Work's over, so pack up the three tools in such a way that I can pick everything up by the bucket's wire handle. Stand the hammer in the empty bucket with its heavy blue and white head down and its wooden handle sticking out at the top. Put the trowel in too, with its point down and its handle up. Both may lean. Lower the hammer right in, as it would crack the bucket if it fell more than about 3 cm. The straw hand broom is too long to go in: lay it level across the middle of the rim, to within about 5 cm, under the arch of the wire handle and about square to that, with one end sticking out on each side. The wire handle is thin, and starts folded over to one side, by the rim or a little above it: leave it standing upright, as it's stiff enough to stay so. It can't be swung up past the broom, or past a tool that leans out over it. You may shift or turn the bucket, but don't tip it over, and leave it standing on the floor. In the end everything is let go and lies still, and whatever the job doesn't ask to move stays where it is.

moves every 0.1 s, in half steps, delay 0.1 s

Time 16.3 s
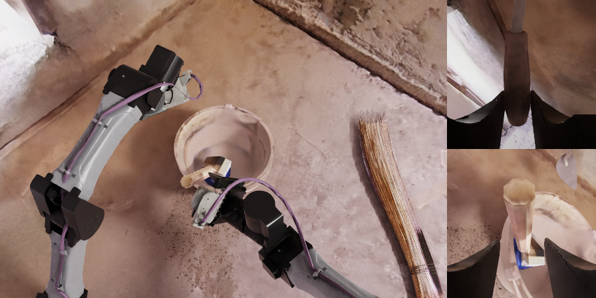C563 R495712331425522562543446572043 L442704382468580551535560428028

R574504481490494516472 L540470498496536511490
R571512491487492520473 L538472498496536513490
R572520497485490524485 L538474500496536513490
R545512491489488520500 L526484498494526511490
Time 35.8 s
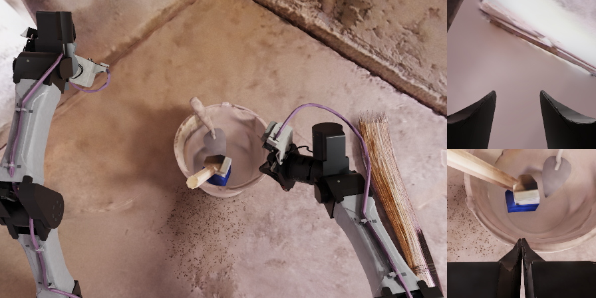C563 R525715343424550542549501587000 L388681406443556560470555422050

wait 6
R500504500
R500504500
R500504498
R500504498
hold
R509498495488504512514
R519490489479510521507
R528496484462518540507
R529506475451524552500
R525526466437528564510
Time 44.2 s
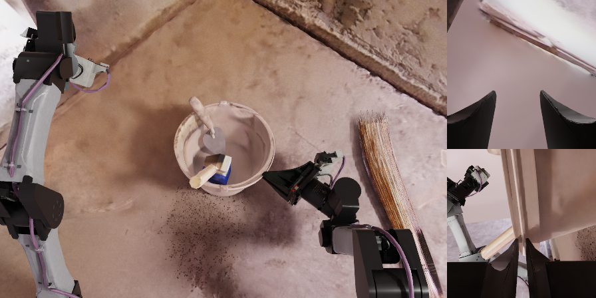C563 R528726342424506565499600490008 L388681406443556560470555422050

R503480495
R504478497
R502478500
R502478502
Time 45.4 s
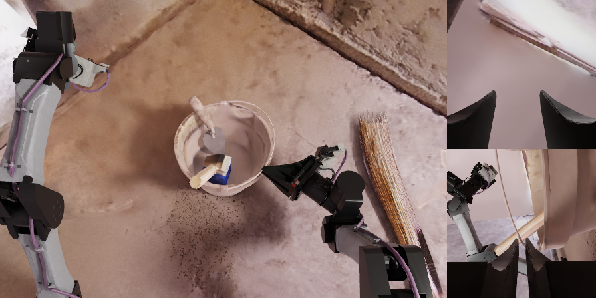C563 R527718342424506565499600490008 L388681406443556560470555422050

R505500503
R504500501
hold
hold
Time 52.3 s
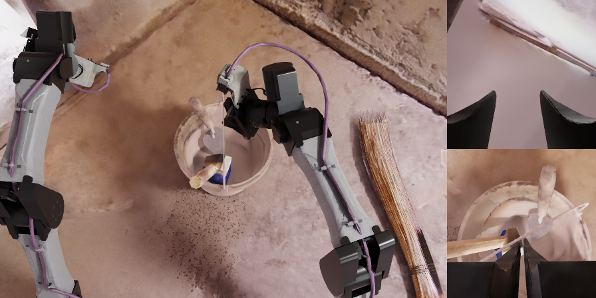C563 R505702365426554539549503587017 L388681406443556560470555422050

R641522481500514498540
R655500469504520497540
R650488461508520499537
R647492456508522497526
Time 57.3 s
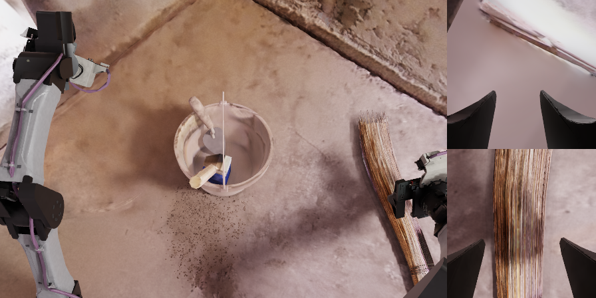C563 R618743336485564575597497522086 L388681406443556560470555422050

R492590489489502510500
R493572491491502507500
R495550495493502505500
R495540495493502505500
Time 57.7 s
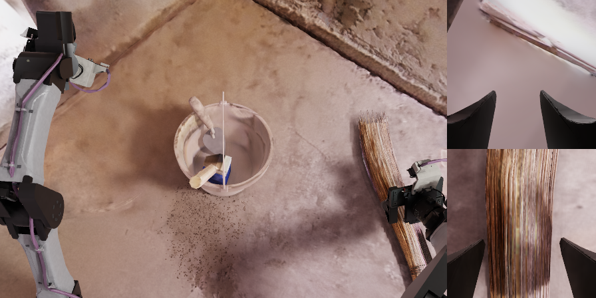C563 R617753336484565574597498522086 L388681406443556560470555422050

R495534495493502505500
R497530494493502505500
R497530494493502505500
R497530494493502505500
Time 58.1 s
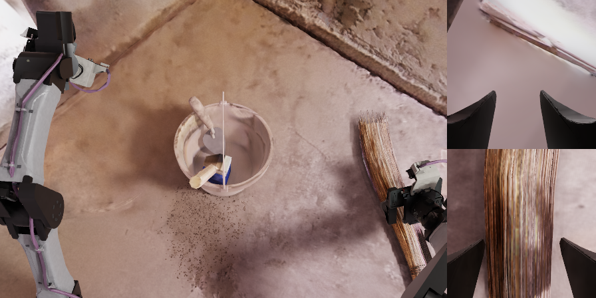C563 R617754336484565574597498522086 L388681406443556560470555422050

R497528494493502505494
R497522494495502505494
R499512496496502503460
R500506498498502500460
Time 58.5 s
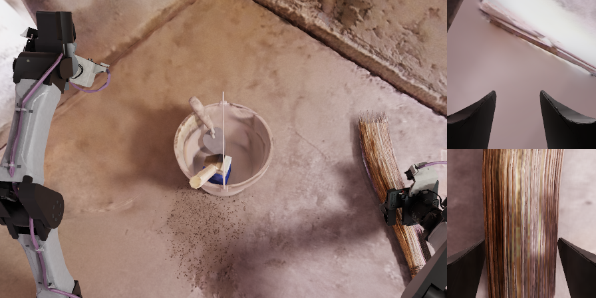C563 R617757335483566573598501522074 L388681406443556560470555422050

R502504498498502500460
R502504498498502500460
R502504498500502500460
R498468498500498500490
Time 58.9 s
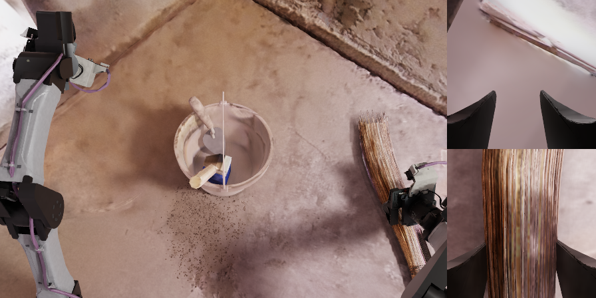C563 R617757335483566573598501522066 L388681406443556560470555422050

R496432499498494500490
R491384505500478498490
R491340522511464492490
R497302545526448484490
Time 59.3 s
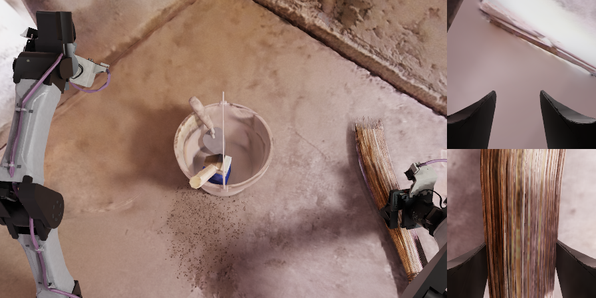C563 R613754330474574562596514523067 L388681406443556560470555422050

R492282558538436482490
R484296557542432484490
R478326554543432488490
R477380546535444491490
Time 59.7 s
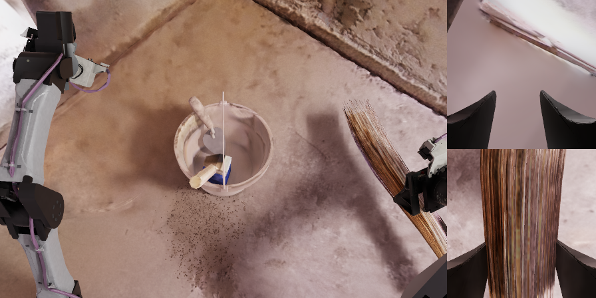C563 R612725333458573554586513549067 L388681406443556560470555422050

R478414542533454491490
R483436535529470494490
R486446530528480496490
R485452524524486498490
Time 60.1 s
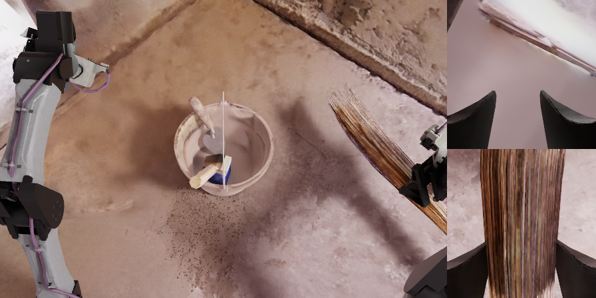C563 R612720336452571551578509562066 L388681406443556560470555422050

R485454522520488501490
R485456520520490501490
R485456522520490501490
R485462518516492502490
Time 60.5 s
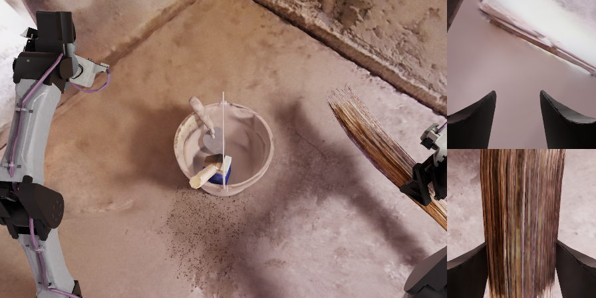C563 R612719337451570552577506564066 L388681406443556560470555422050

R488468514514494500490
R491480505508498501490
R496488499
R497490496
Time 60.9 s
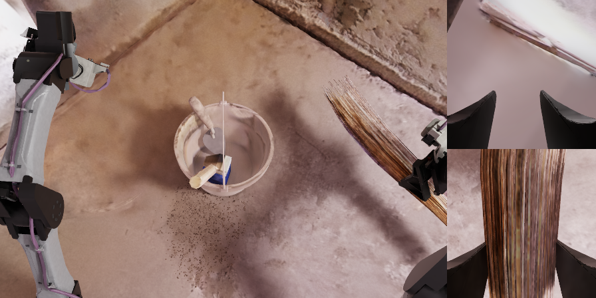C563 R611716339449566555575503567066 L388681406443556560470555422050

R499492496
R499492496
R499494496
hold
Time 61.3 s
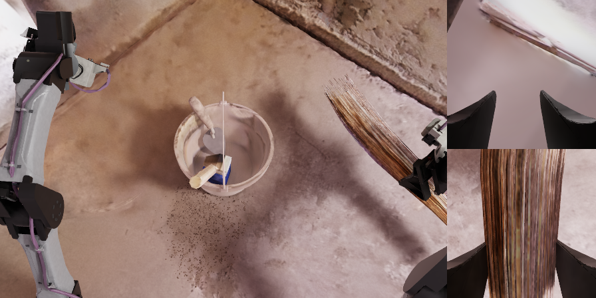C563 R610714339449566556575501567067 L388681406443556560470555422050

R499504496
R499508496
R500510498
R502506498
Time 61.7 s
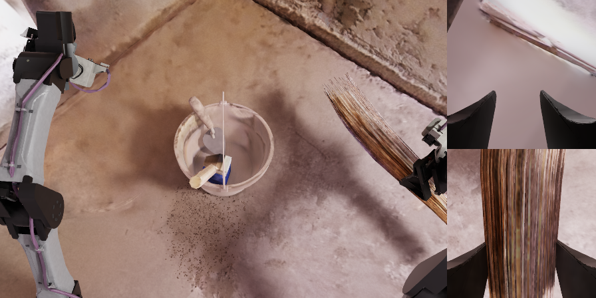C563 R610714339449566556575501567067 L388681406443556560470555422050

R502504500
R502504500
R502504500
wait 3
R472502500497490496490
R441502499497478492490
R439502499497478494490
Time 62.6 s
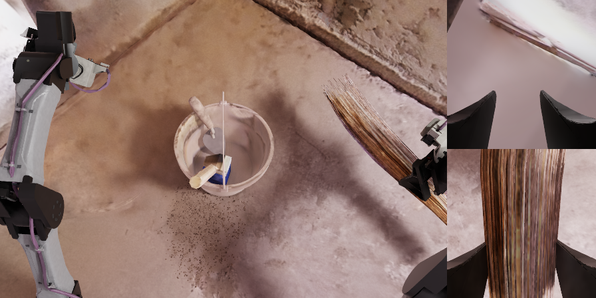C563 R609715339449567554574502568067 L388681406443556560470555422050

R431496498501474492490
R429488497504472489490
R422488493504470489490
R415488497504468489490
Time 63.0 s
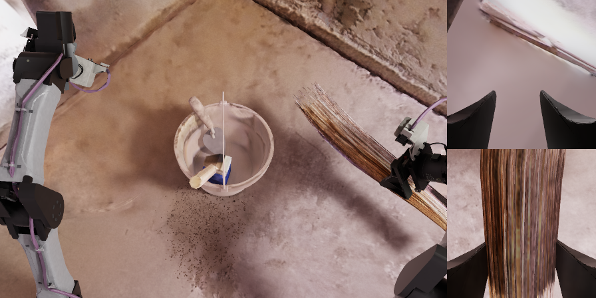C563 R597715340444569545564502577067 L388681406443556560470555422050

R415490497505468491490
R420494496505470491490
R419494496505468491490
R419492498505468493490
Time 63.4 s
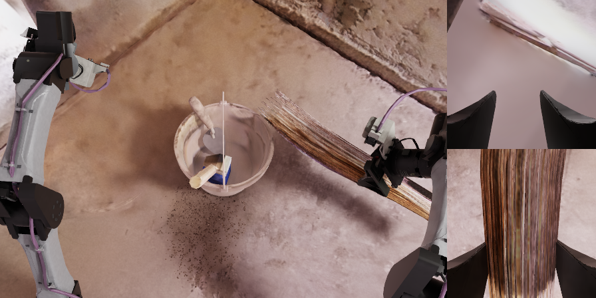C563 R581714341439570535548498588067 L388681406443556560470555422050

R419492498507470493490
R420488504509472493490
R418486508509472493490
R417486512509474495490
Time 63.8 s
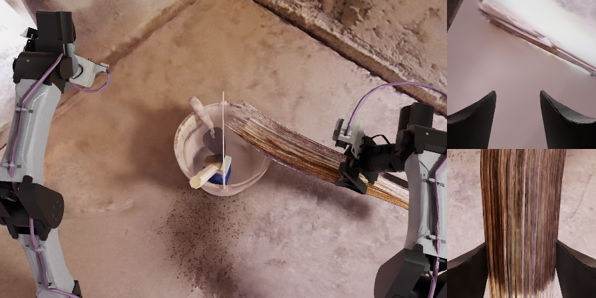C563 R568714342435571527535497594067 L388681406443556560470555422050

R418484520511476494490
R422480530514478496490
R422482536512482496490
R450492530506490499490
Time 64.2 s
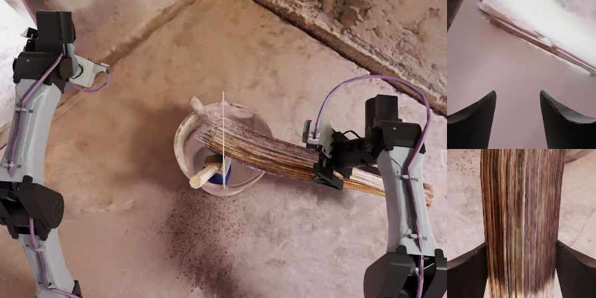C563 R554712344433572521521491597066 L388681406443556560470555422050

R450504534502492498490
R445506541502492498490
R428502547504490497490
R420502546504490497490
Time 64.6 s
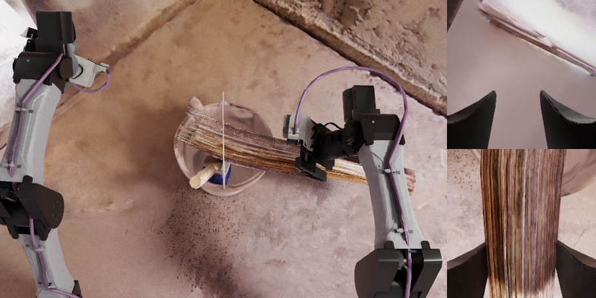C563 R542711349432572518513488598066 L388681406443556560470555422050

R420502546504492497490
R424504548504494497490
R424508548504496497490
R424512546504496497490
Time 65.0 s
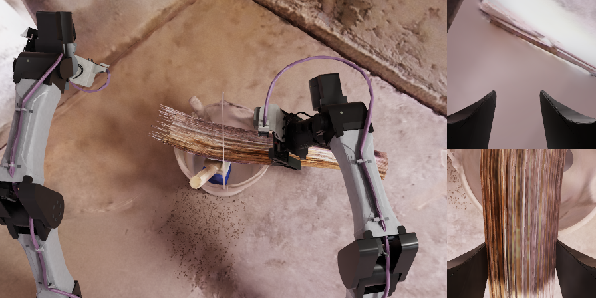C563 R530710354432571515508486599066 L388681406443556560470555422050

R426514545504496497490
R452514533
R462520528
R468522527504502497490
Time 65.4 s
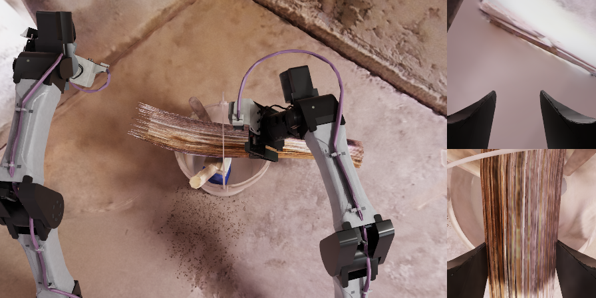C563 R518712359432572513504485599066 L388681406443556560470555422050

R462522532
R463524524
R473522520502500498490
R481520521
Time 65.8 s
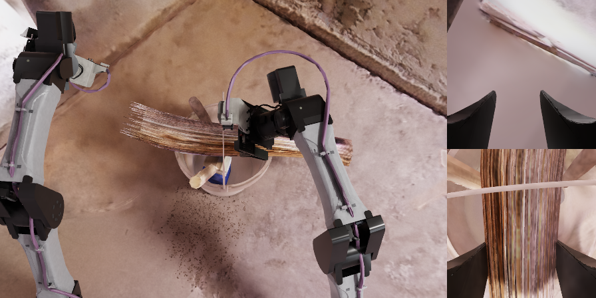C563 R513714361432572514504484599066 L388681406443556560470555422050

R487518520
R487520518
R486526514
R487532510
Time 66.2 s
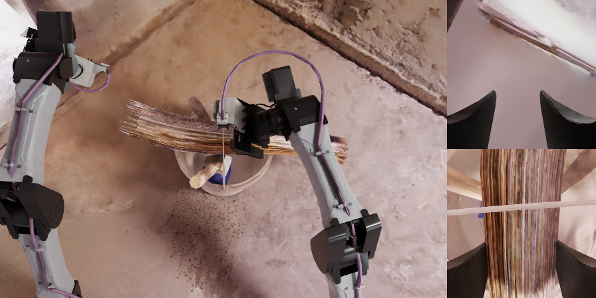C563 R511714363431570517504481598066 L388681406443556560470555422050

R491538507495500497490
R493540507495500497490
R495538507495500497490
R497534505495500495490
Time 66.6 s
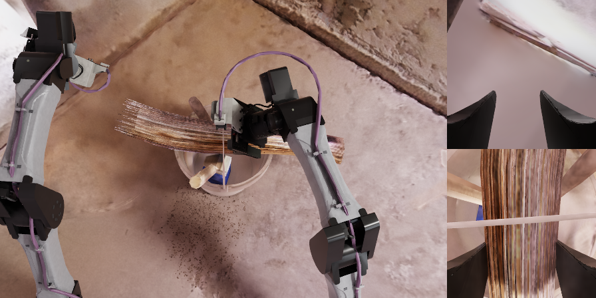C563 R510715363431570517504481598066 L388681406443556560470555422050

R495528505
R495528505
R497528507
R499526506
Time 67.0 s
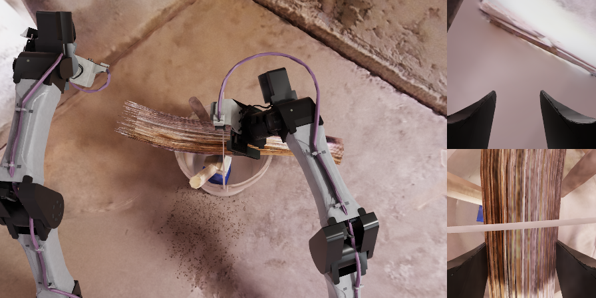C563 R510716363431571516504481598066 L388681406443556560470555422050

R499522506
R499510504
R499506504
R499504504
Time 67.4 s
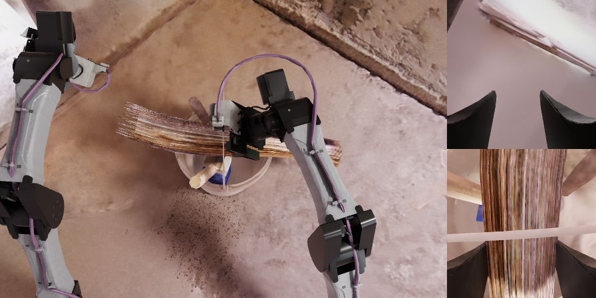C563 R510719363432572515504483598067 L388681406443556560470555422050

R498502502
R498502502
hold
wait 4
R500502502500500500521
